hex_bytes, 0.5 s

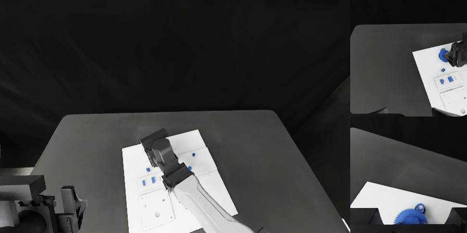R -83 598 282, -46 50 73, 84 0 53, 30. L -254 414 56, -2 65 76, 100 0 3, 74. Camera 642, 1 77 63, 100 -1 0

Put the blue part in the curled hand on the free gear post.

7F27F580D7FB76780CFFF80080080080080080000E
